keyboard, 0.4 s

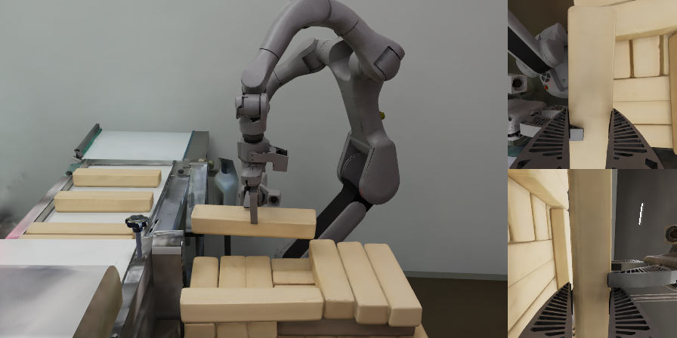R -21 709 1520, -8 -5 -100, 1 -100 5, 66. L 4 680 1497, 2 99 17, -7 17 -98, 72. Camera 876, 0 34 94, 100 0 0

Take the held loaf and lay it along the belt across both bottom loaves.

R> d1 r3 x4 L> s1 z29
